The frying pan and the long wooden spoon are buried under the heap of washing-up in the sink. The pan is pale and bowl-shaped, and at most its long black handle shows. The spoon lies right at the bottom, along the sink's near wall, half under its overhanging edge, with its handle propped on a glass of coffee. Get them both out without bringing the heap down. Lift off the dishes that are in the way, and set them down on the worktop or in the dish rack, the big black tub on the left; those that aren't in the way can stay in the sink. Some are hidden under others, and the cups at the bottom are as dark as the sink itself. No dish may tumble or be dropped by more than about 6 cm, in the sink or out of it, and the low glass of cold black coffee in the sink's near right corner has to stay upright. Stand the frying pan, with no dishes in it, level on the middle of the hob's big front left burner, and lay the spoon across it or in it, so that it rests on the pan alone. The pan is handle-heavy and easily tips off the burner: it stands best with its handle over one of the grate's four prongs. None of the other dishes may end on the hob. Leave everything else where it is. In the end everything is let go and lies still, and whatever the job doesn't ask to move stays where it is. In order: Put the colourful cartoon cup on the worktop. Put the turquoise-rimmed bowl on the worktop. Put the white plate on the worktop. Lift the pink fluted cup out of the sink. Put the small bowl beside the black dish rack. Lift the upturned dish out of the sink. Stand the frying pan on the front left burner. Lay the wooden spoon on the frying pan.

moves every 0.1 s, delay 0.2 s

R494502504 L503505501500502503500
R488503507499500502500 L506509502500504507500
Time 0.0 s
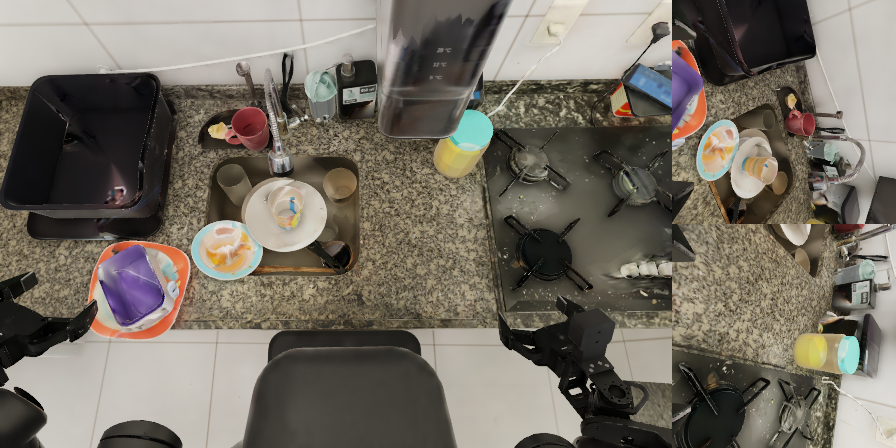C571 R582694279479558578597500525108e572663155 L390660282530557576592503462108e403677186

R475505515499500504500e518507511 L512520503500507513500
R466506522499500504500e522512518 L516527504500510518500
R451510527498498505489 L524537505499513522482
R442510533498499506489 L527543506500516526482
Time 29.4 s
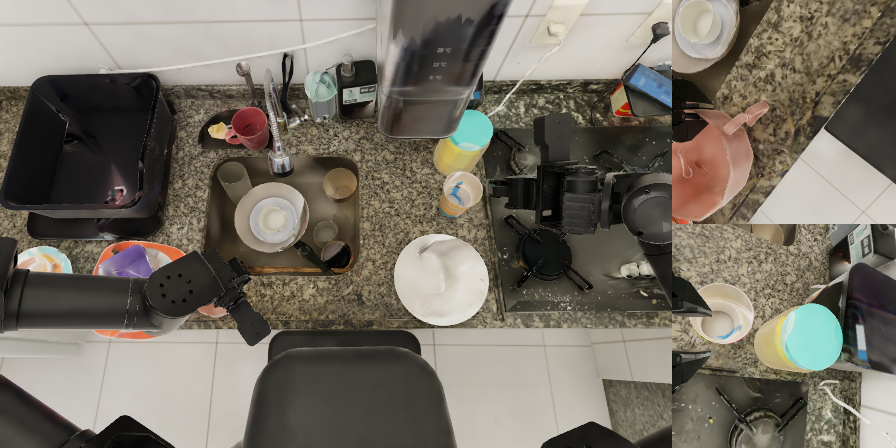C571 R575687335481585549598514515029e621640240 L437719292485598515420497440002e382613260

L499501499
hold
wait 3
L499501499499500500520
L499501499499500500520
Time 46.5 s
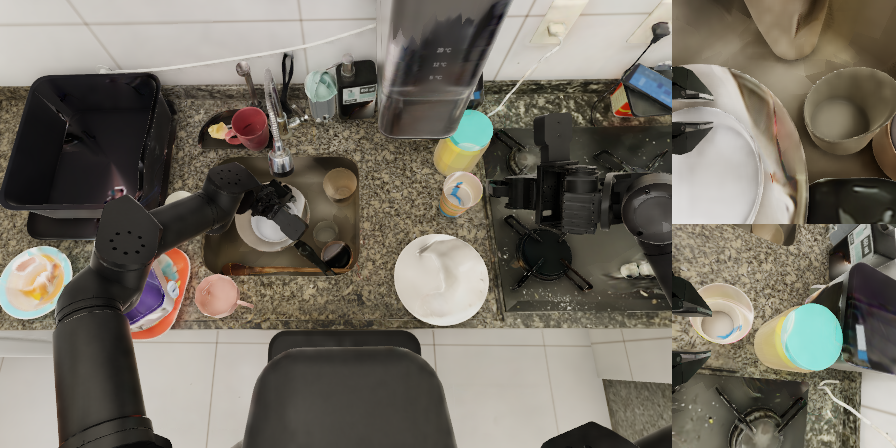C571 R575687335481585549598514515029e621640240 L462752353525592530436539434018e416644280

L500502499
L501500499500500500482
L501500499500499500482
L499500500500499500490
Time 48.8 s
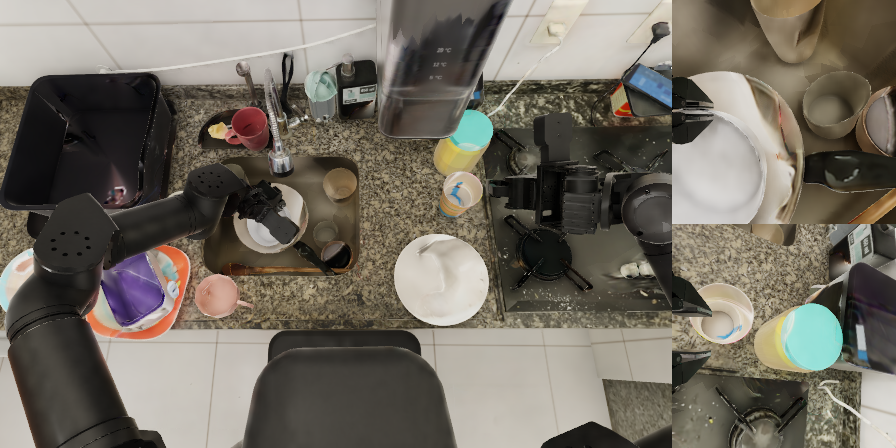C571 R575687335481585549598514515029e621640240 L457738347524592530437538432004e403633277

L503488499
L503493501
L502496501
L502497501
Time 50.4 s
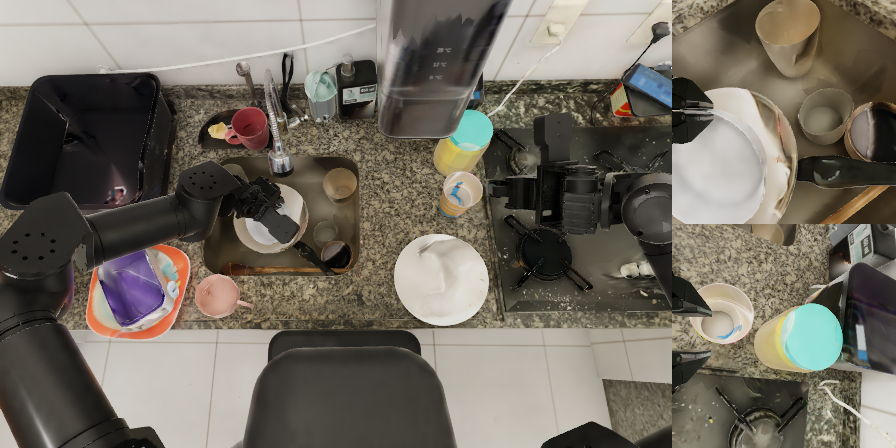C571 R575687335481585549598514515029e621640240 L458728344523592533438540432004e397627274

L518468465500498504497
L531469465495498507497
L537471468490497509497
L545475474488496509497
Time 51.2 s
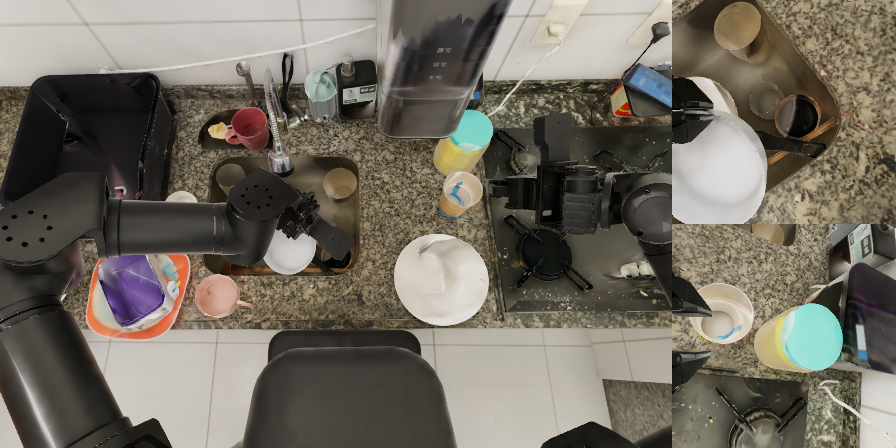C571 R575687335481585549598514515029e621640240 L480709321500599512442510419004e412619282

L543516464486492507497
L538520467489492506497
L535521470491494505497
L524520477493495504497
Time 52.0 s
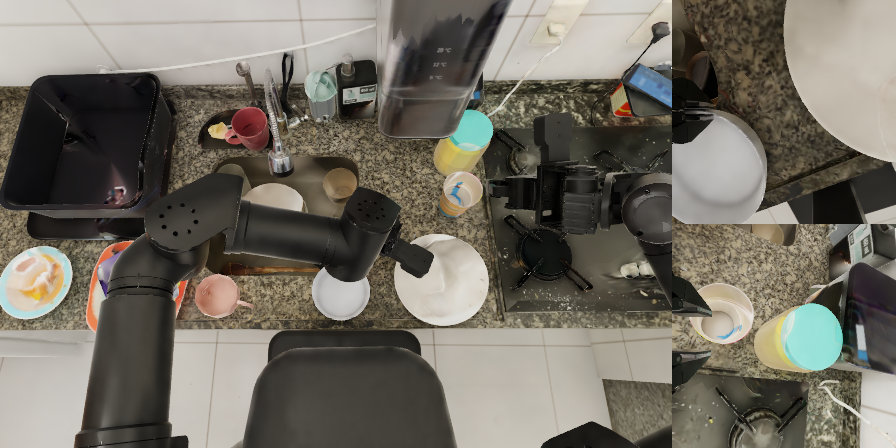C571 R575687335481585549598514515029e621640240 L504721301486598485457480412004e443631288

L500505496
L500503495
L500503495
L500503496
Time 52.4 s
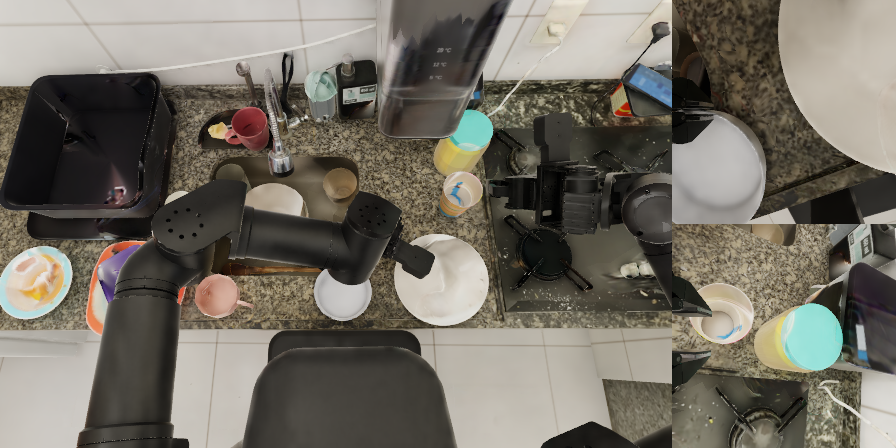C571 R575687335481585549598514515029e621640240 L505723301486598486457481412004e444634287

L500503496
L500502496
L500502496
L500502496
L500502496
L500502496
L500502496
L500502496
L500502496498500500515
L500502496498500500514
L500501496499500501512
L500500501
L500500502
L499499502
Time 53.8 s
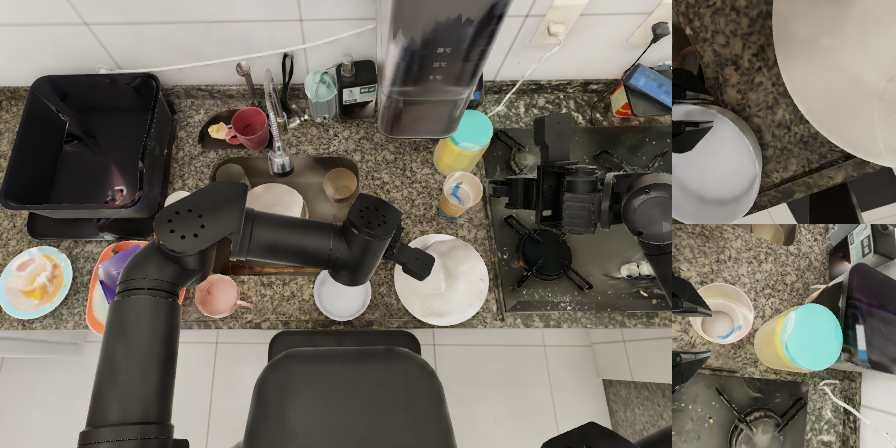C571 R575687335481585549598514515029e621640240 L505723299486598484457479412017e444634287

L499499502
hold
hold
L501493502
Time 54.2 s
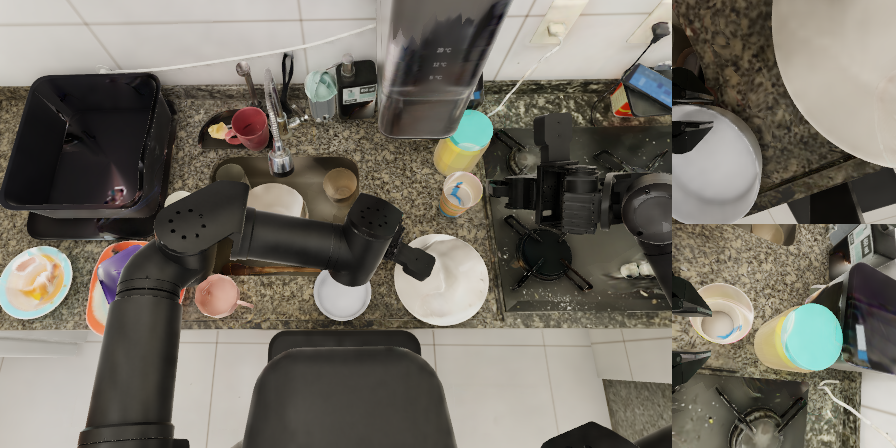C571 R575687335481585549598514515029e621640240 L505723300486598484457479412017e444633287

L502486504
R494502500500500501500 L501479506502500499500
R488503500 L499477506
R474508499501499502500 L485480508501498498500
R463511499502498503500 L473484509501497498500
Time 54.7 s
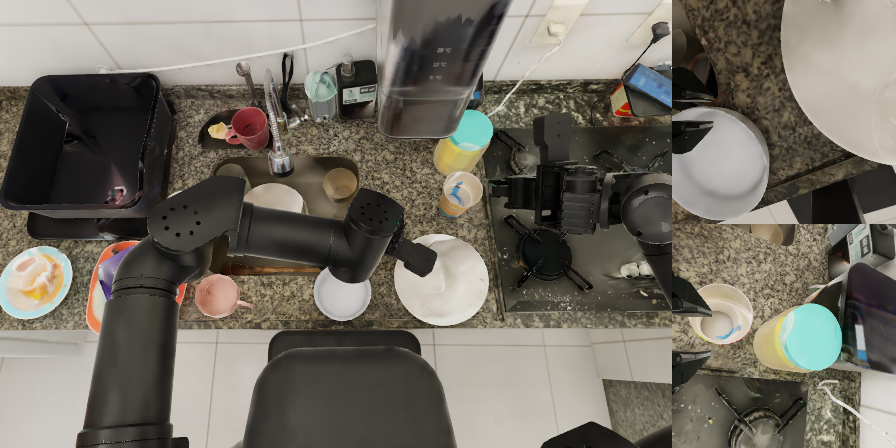C571 R573687335481585549598514514030e620642240 L504716302486598486457481412017e441630288

R450516498502498505500 L455486510502496498500e450495496
R442519499502499506500 L446485509502496497500e440493491
R436524498501499506500 L437487509502494497500
R434527498501499506500 L434487510503494497500
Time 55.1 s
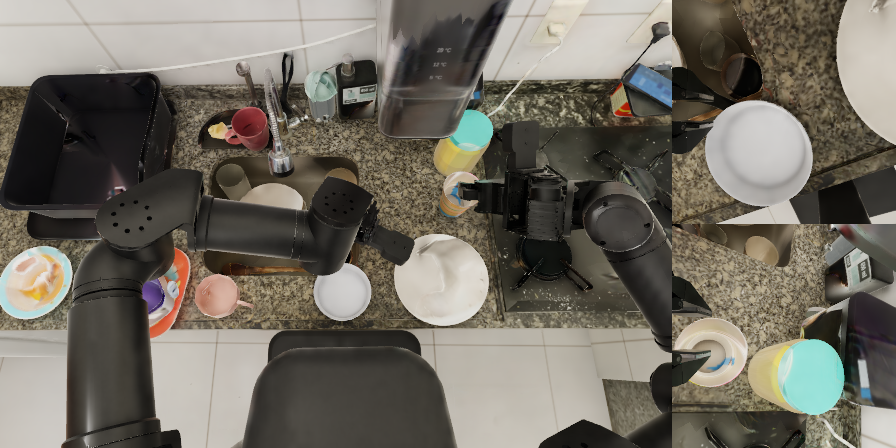C571 R556692336476582552597519516030e615650242 L487711306489599487462484409017e425626286

R434530498501499507500e464542509 L430489509503494497500
R435531499500499507500e460541507 L429490509504494497500
R437533500499499507500 L429490509504493497500
R438533502498499506500 L430489509504493498500
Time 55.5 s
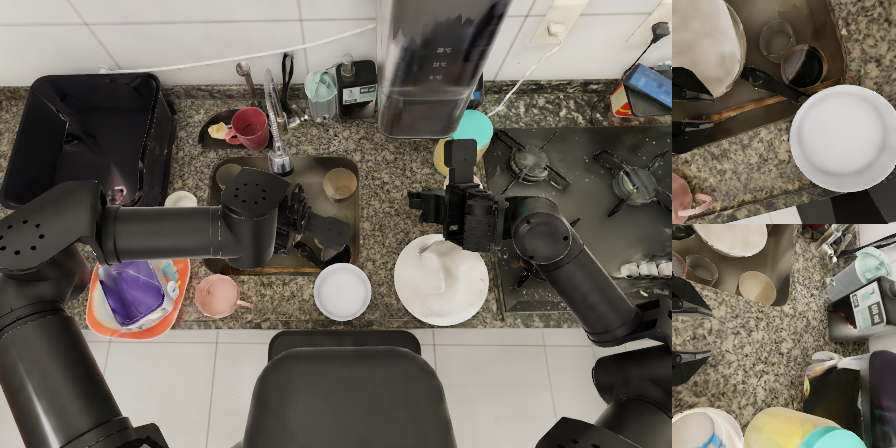C571 R530703336468578554595527517030e603664246 L460706310494599491469490406017e399621275

R438534502497499506500 L430489509505493498500
R437533504496499506500 L430490508506492498500
R440534506495498505500 L431490507505492498500
R442536507495497505500 L433490507505493498500
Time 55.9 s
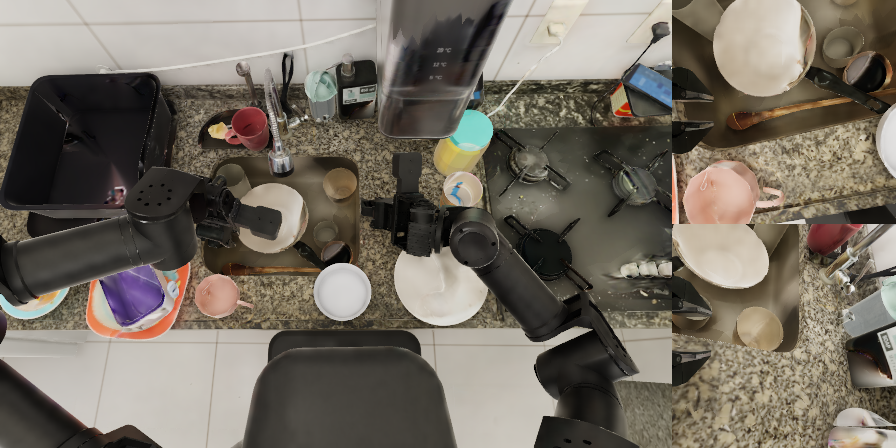C571 R506717337462577551592535517030e586674250 L431702313498600498478498402017e380618257

R449540507495498506500e455508512 L443492508505493498500
R454544506495498507500e457505510 L453494506504494498500
R464541505496498506500 L468495504503496499500
R473535504497498505500 L477496503502497500500
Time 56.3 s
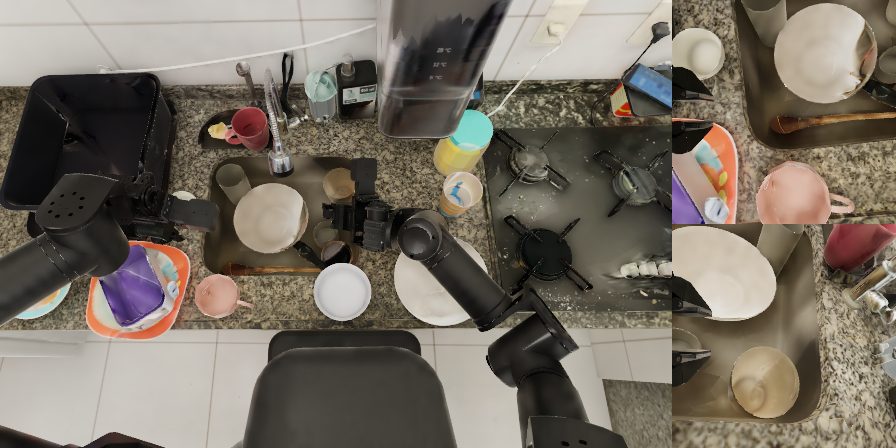C571 R485733340453576544588544517030e570677255 L408699316501600505486505401017e371619241

R482524504498499504500 L490498501
R489517502 L496499501
R494507502
R497502500e500497504
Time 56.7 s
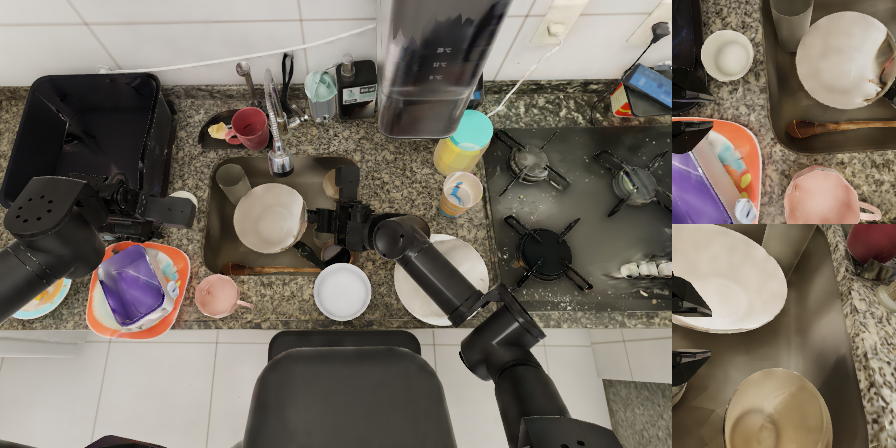C571 R477744341448575541585550517030e561677258 L402698316500600506489506401017e370619237

R499499501e503497504
hold
hold
hold
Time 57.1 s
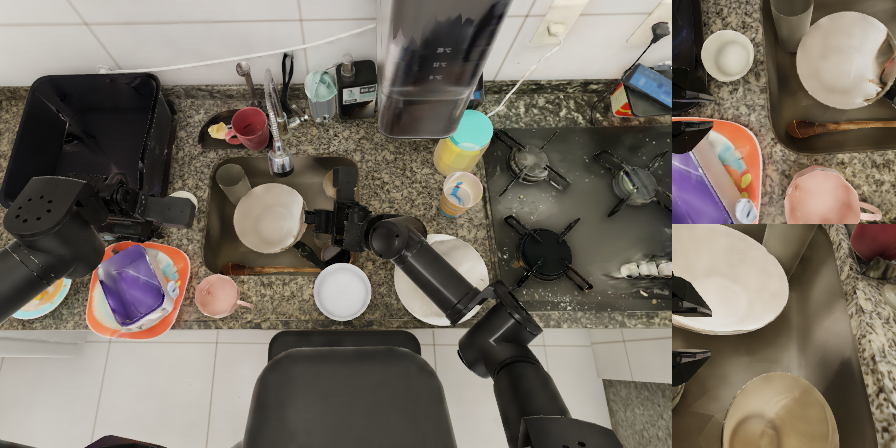C571 R476744341448575541585550517030e560676259 L402698316500600506489506401017e370619237

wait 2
R497504502
R494507504
R490511506
R488513508
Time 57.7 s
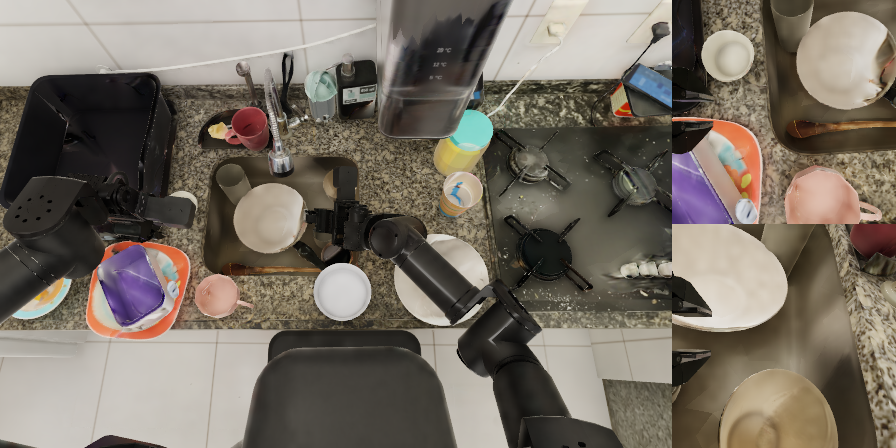C571 R476746342448575541585549517030e558676260 L402698316500600506489506401017e370619237

R490512507500500501496
R491509505
R494508504e490491510
R493507504e490490510
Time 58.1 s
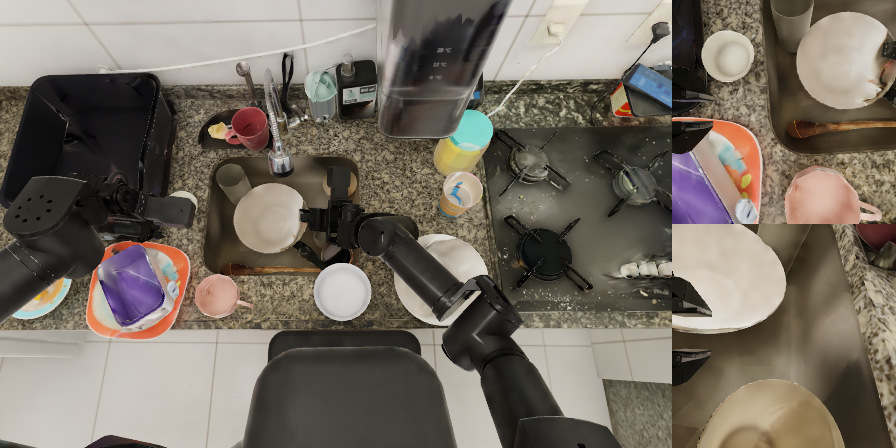C571 R472751344447575541585550517027e552674262 L402698316500600506489507401017e370619237

R497504503
R498501501
R499499500500499500474
R498499500500499500474
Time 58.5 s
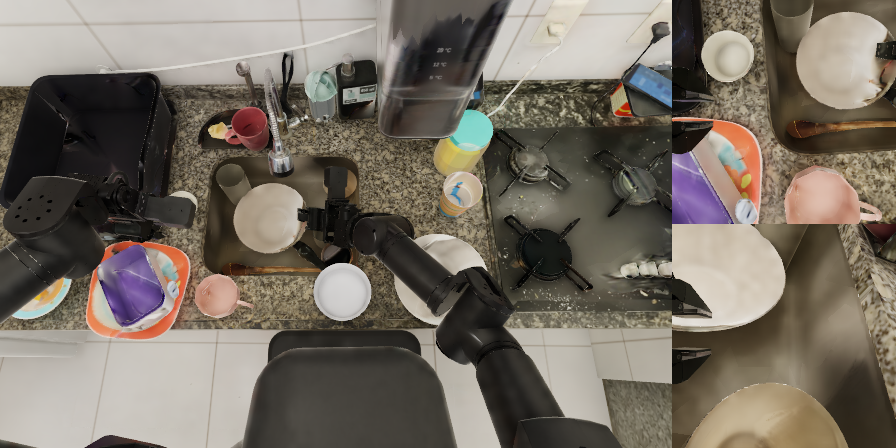C571 R471753345448575541585550517027e549672264 L402698316500600506489507401017e370619237

R498499500500500500484
hold
hold
hold
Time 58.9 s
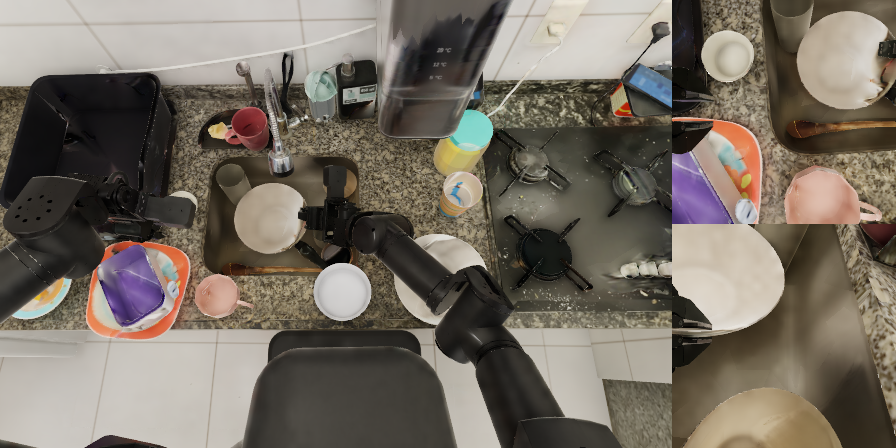C571 R470752345447575541585550517005e550671265 L402698316500600506489507401017e370619237

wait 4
R502497500501499501496
R503493501502499502496
R504490503503500503496
R503487505503500504496
R501483507503500505496
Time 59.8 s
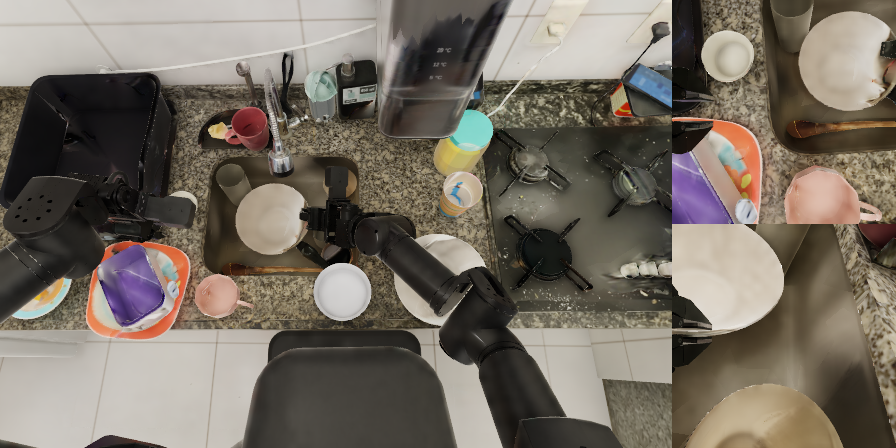C571 R472752345447574542584551519005e552672264 L402698316500600506489507401017e370619237

R501481508504500506496
R501482507504500506496
R501485507504501505496e513498502
R499488506503501504496e508496503
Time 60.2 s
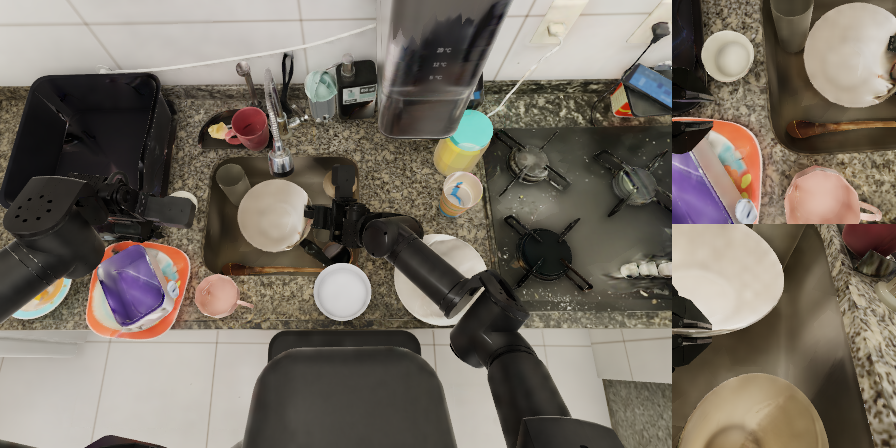C571 R474748346443569544582554521005e557673263 L402698316500600506489507401017e370619237

R497491504
R496492503
R495491504
R495491504
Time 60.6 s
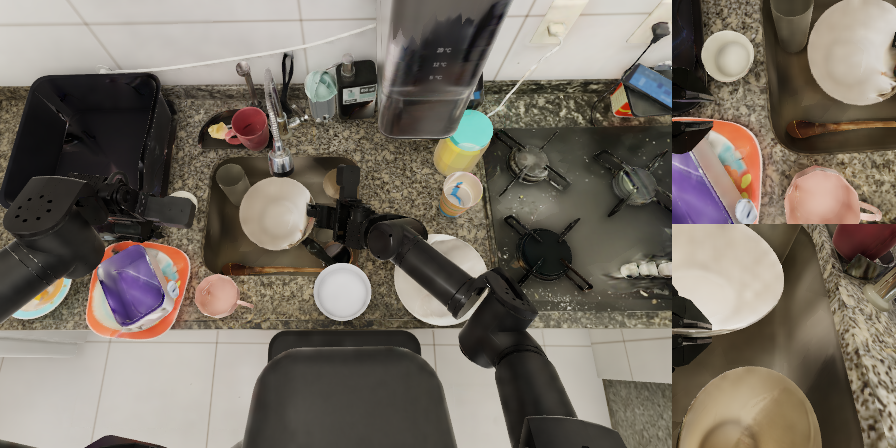C571 R475747347442568546581555521005e559673263 L402698316500600506489507401017e370619237

R496491504
R497494503
R498497502
R499498501
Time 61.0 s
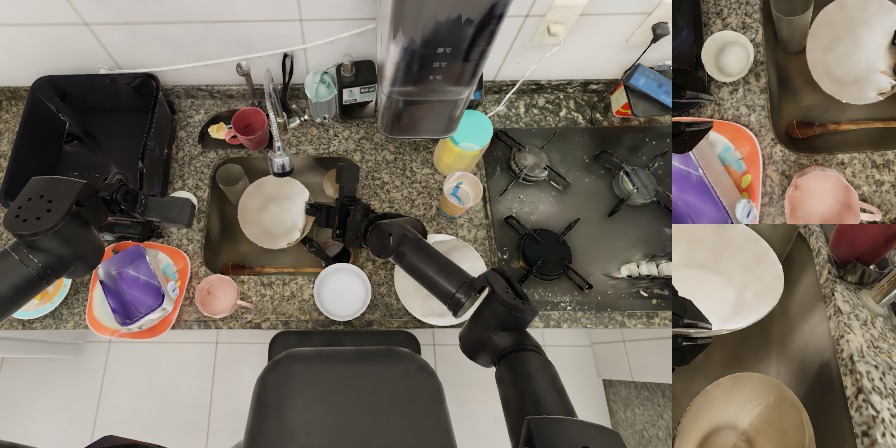C571 R474745347441566546580556521005e559673263 L402698316500600506489507401017e370619237

hold
hold
hold
hold
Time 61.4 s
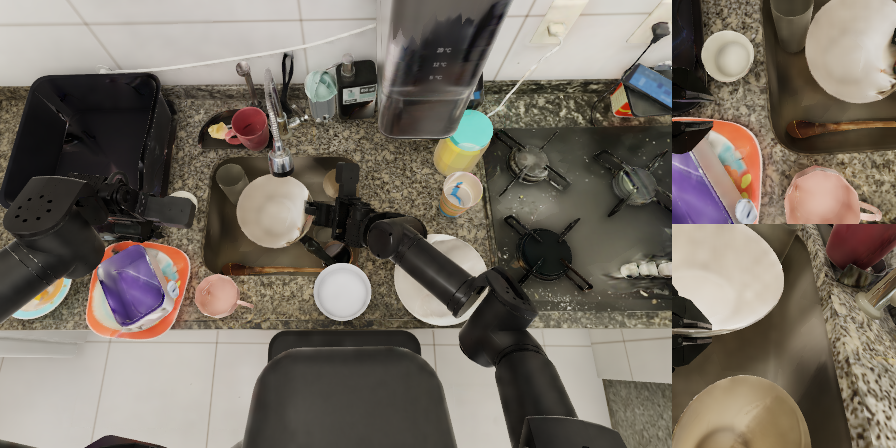C571 R474745348441566546580556521005e559673263 L402698316500600506489507401017e370619237

R502495503502500502496
R504490506503500504496
R507487508505500505496
R508486508506501506496
R507485509506501507496
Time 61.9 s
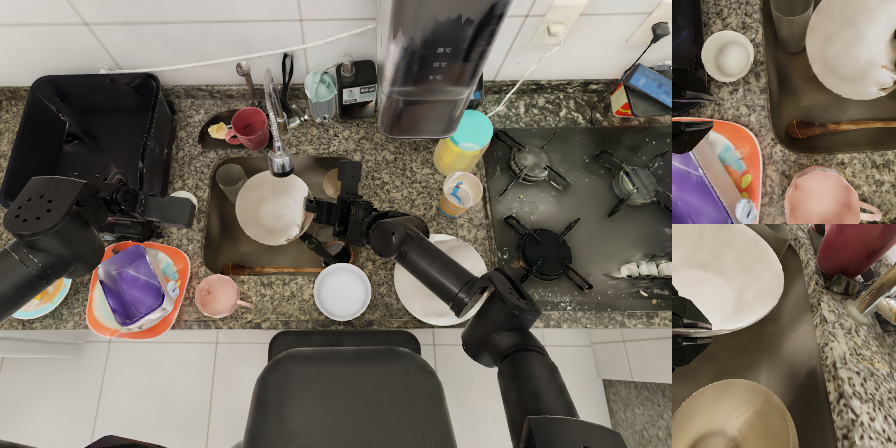C571 R474741350438561549577559524005e561673263 L402698316500600506489507401017e370619237

R506485509506501506496
R505484511507501506496
R503482512507501507496
R501481511506501506496
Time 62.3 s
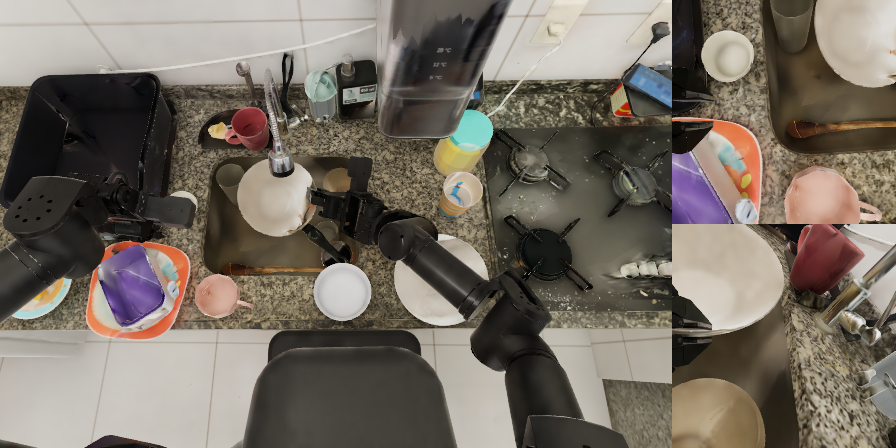C571 R476734354433550555571564529005e564674262 L402698316500600506489507401017e370619237

R500479510505501505496
R496476506503499503496
R494474504501498501496
R499471503498495500496
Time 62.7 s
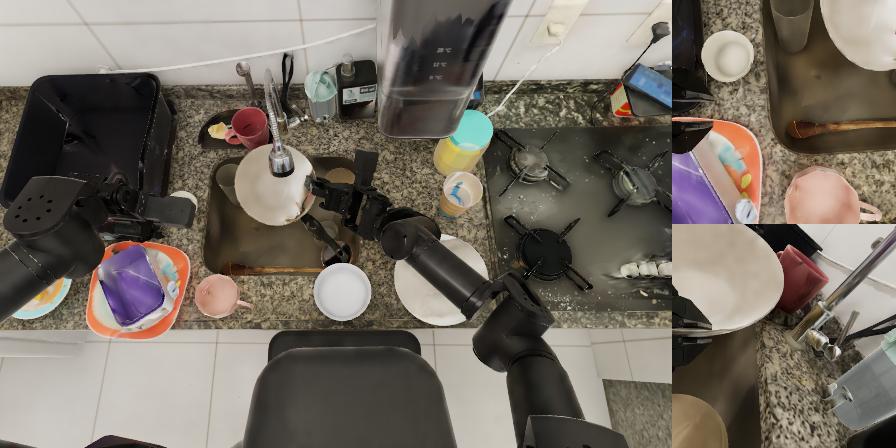C571 R475725358430541558567567533005e566673262 L402698316500600506489507401017e370619237

R505470502495494499496
R517479501492494500496
R523487496490494502496
R535498487488498500496
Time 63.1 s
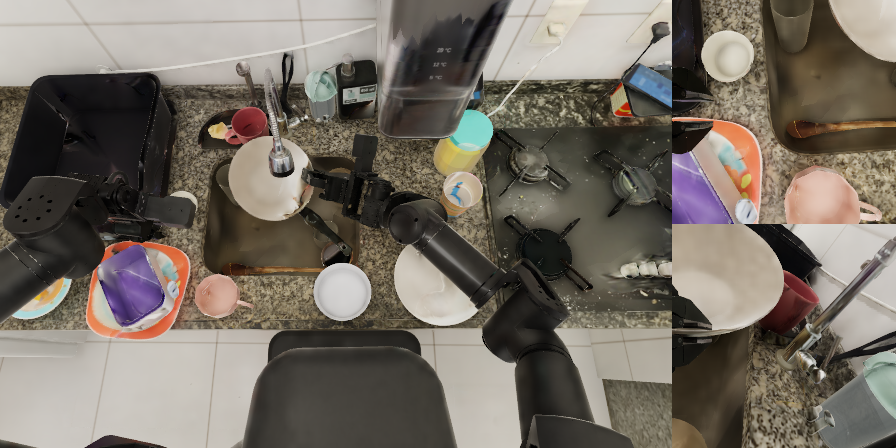C571 R476715357425545549564570533005e571669265 L402698316500600506489507401017e370619237

R544503480486500498496
R550504471488501497496
R555504466490502496496
R557502464494502497496
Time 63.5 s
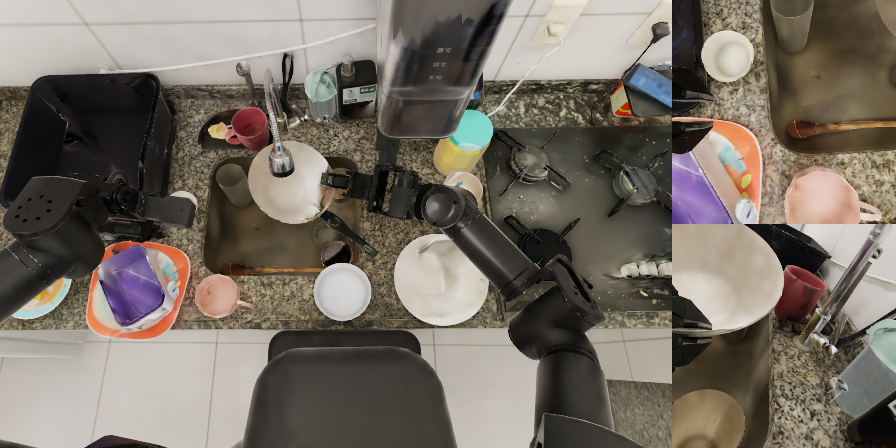C571 R491715350426554539564574521005e583665262 L402698316500600506489507401017e370619237

R556500465497502498496
R557493467
R557488469500501498496e542486461
R558482472501500496496e539480463
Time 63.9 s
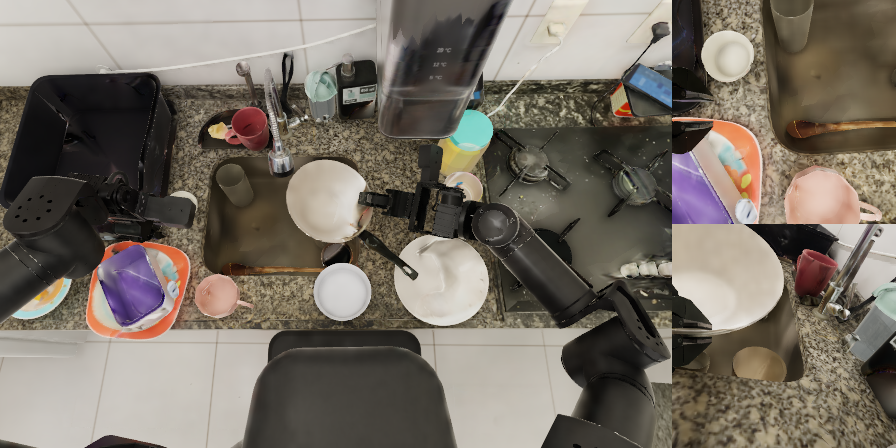C571 R514714337428559538567573515005e602662250 L402698316500600506489507401017e370619237

R557481473501499496496
R559480476501498496496
R560481477500498496496
R561481479500499497496
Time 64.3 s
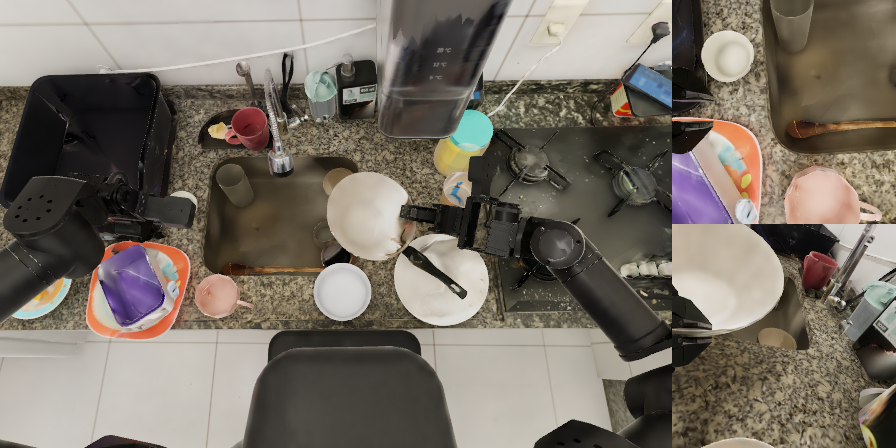C571 R534706328430561538570570517005e615653238 L402698316500600506489507401017e370619237

R561482479501499497496
R563485480500499496496
R564487482500499495496e513457478
R567491486499500495496e509461482
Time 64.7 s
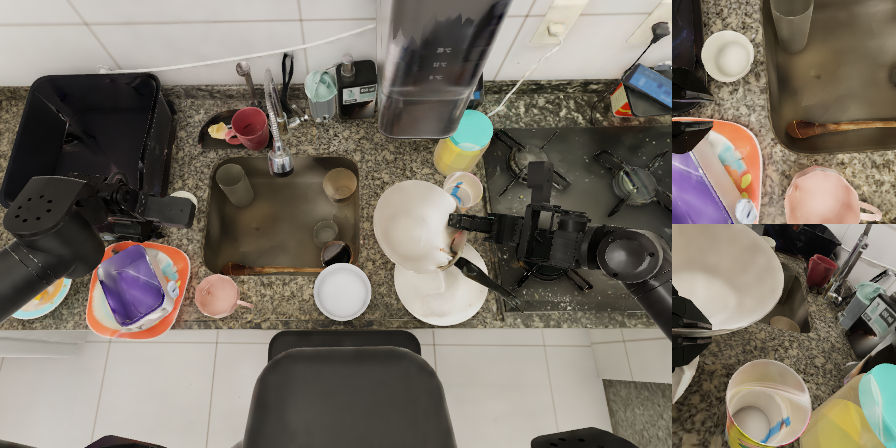C571 R560697319431562537571567520005e626634227 L402698316500600506489507401017e370619237

R567494489499501495496
R569498492499503494496
R569500494499504494496
R570503495499504494496
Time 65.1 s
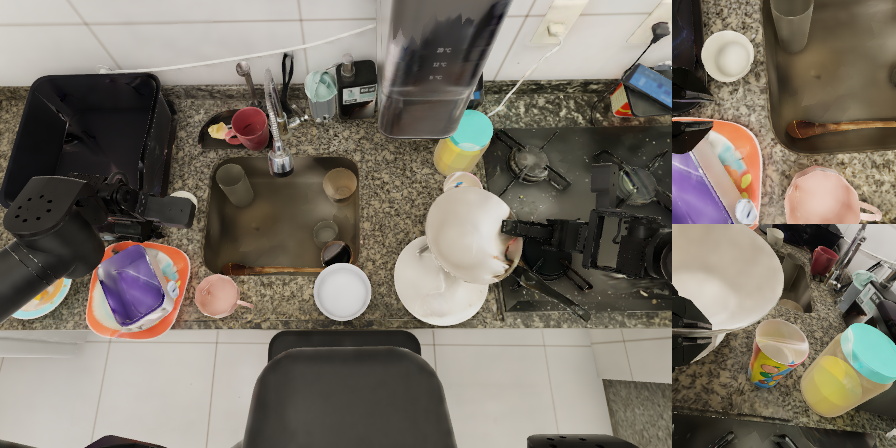C571 R585693315435566537575563521005e630621222 L402698316500600506489507401017e370619237

R569504496499504494496
R568507496499505494496
R566508496499505494496
R555513496499504495496
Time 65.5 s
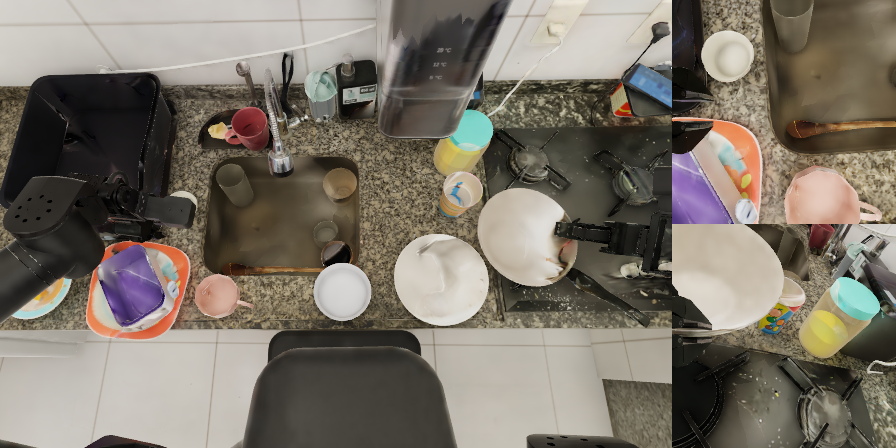C571 R609694314441570540580557517005e630617220 L402698316500600506489507401017e370619237

R545516498499503495496
R529515499500502497496
R518512500500502498496
R509511499
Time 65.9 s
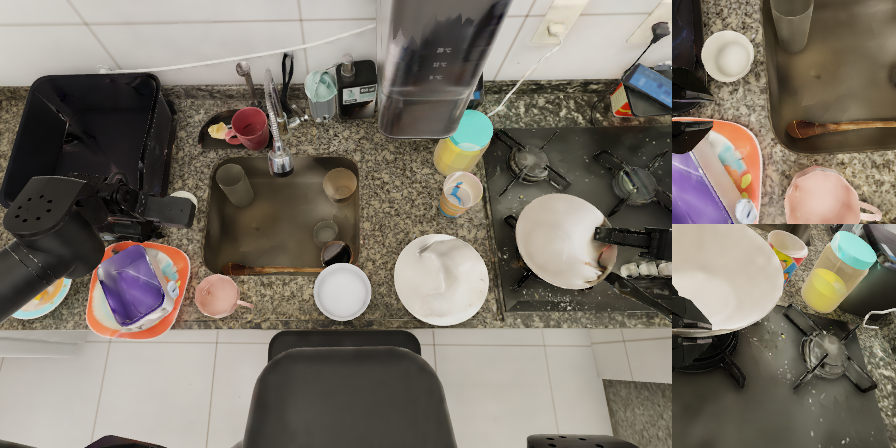C571 R630700313448575541585551514005e630622222 L402698316500600506489507401017e370619237

R504511498
R502506499
R503503498e500506499
R503501498
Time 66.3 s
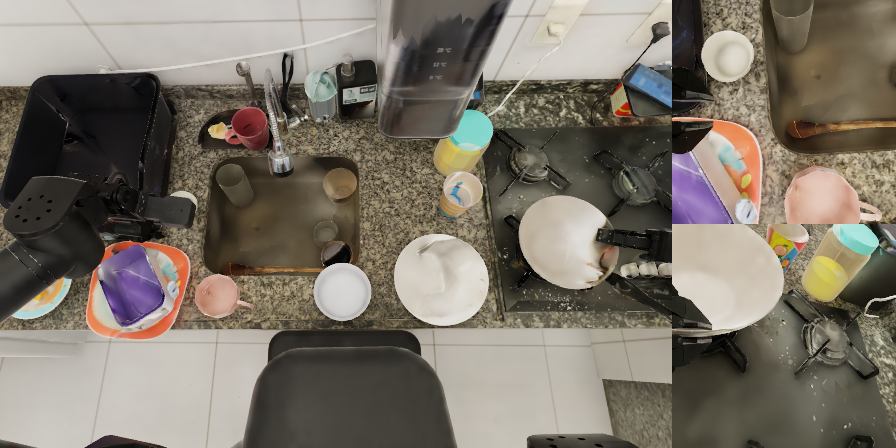C571 R631704314449575542585550513005e629625223 L402698316500600506489507401017e370619237

R502501498
R502502497
R502501498
R503500498
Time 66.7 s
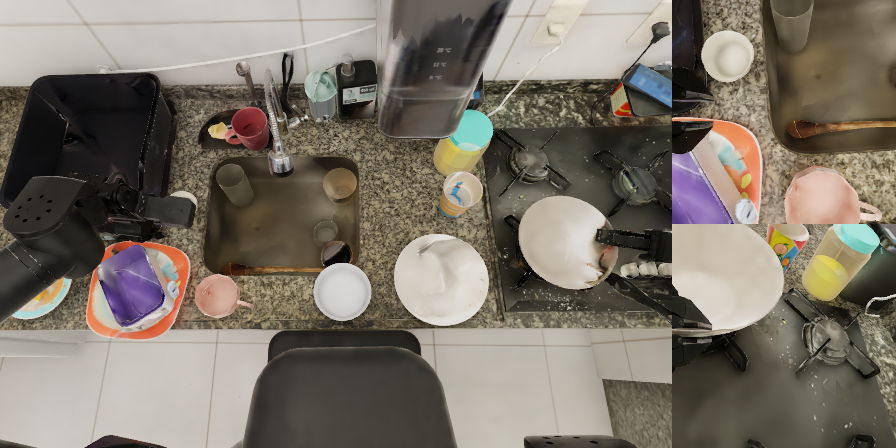C571 R631704314449575542585551513005e629626223 L402698316500600506489507401017e370619237

R502500499
hold
hold
hold
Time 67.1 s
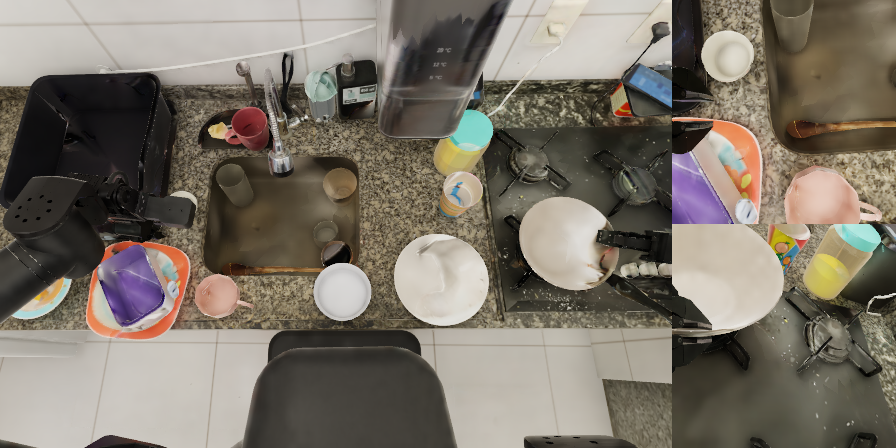C571 R632704313449575542585550513005e629626222 L402698316500600506489507401017e370619237

hold
R500500500500500500521
R500500500500500500521
R500500499500500500517
R500501499500500500505
R501502499
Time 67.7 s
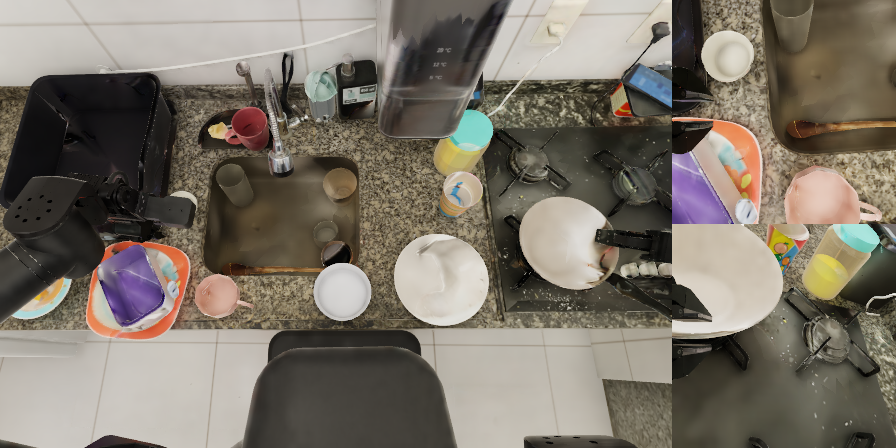C571 R632704313449575542585551513024e629626222 L402698316500600506489507401017e370619237

hold
hold
hold
hold
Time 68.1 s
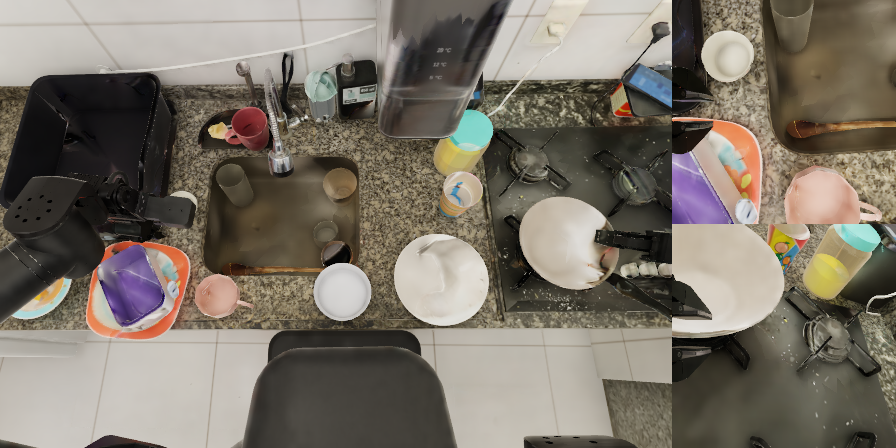C571 R632704313449575542585550513024e629625222 L402698316500600506489507401017e370619237

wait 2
R503494497
R507489493
R513481489
R516478486
R511478488499498499500
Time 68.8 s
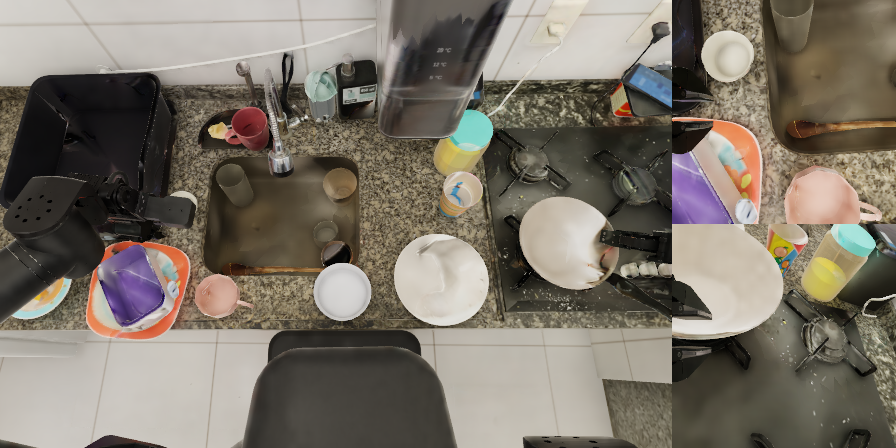C571 R634701312449575543585551513024e630622222 L402698316500600506489507401017e370619237

R504481491499497498500
R486480497500494498500
R475479500499491497500
R457484504500488498500
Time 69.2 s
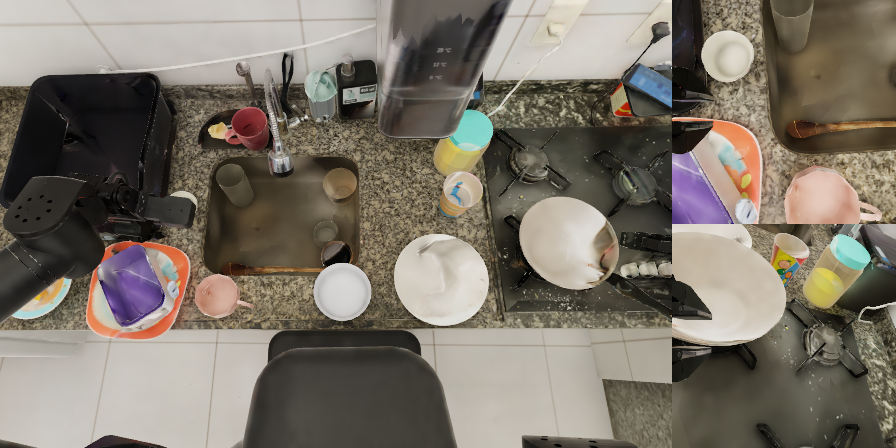C571 R636692308448575541585550516024e630613220 L402698316500600506489507401017e370619237

R446488506501486499500
R436494506502484501500
R432497507502484501500
R429501506503484502500
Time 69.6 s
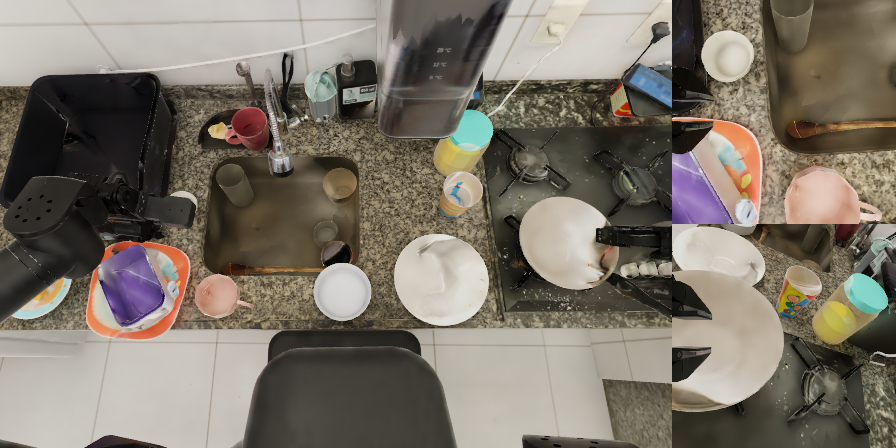C571 R618687309444576532582548530024e629609220 L402698316500600506489507401017e370619237

R429501507504484502500e498557508
R430505506503485502500
R427505509504486504500
R430510509504485502500
